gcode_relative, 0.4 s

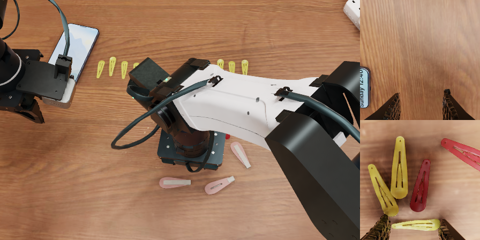R 253 7 14, 5 -1 -100, -10 -100 1, 44. L 300 268 98, -3 -16 -99, -99 12 1, 36. Camera -6 -24 699, 44 8 -90, 7 -100 -6

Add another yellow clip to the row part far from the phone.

T1 G91 G1 X2.1 Y1.1 Z25.1 A2.4 B-2.2 C-0.1 S33.4
T2 G91 G1 X0.0 Y0.0 Z0.0 A0.0 B0.0 C0.0 S35.8
